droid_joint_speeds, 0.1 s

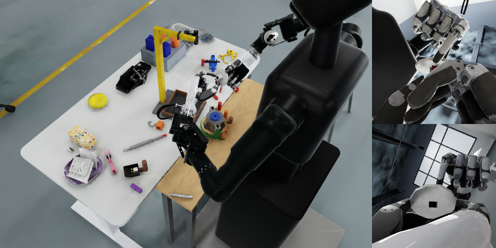R joints 56 -42 22 113 22 -17 -25, 308 15 330, 5 96 28, 40 24 -89, 63, tips -14 104 193, -14 190 200, -26 128 150, -48 134 143, -69 139 137. L joints -16 21 -60 -85 73 -31 -31, 314 39 332, -47 -79 39, 88 -41 24, 28, tips 57 131 192, 60 182 201, 60 135 146, 80 139 136, 101 145 128. Camera -145 775 1143, 40 -48 -78, -77 -64 0

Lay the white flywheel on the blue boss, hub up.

[0.00, 0.00, 0.00, 0.00, 0.00, 0.00, 0.00, 0.80, 0.000, 0.000, 0.000, 0.000, 0.000, 0.000, 0.000, 0.000, 0.000, 0.000, 0.000, 0.000, 0.000, 0.000, 0.000, 0.04, -0.04, 0.00, -0.14, -0.01, 0.06, 0.13, 0.66, 0.000, 0.000, 0.000, 0.000, 0.000, 0.000, 0.000, 0.000, 0.000, 0.000, 0.000, 0.000, 0.000, 0.000, 0.000]
